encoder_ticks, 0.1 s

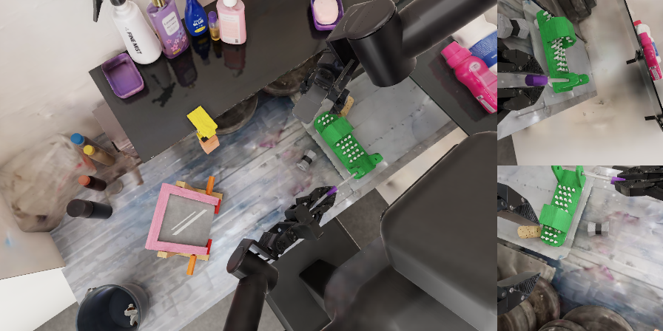R joints -114 -43 130 -129 -31 55 46, 362 -200 218, 2 -12 -99, 94 34 -2, 72. L joints 5 30 -54 -85 -15 -27 -21, 141 -116 66, 8 -95 -30, -97 0 -26, 18. Camera 188 155 950, 18 -12 -98, -56 -83 0
753,1559,3523,577,1700,2675,2576,72,2108,2391,1431,1080,1873,1741,1811,18

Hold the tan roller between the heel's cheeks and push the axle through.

761,1551,3537,586,1716,2661,2565,73,2108,2391,1431,1080,1873,1741,1811,0
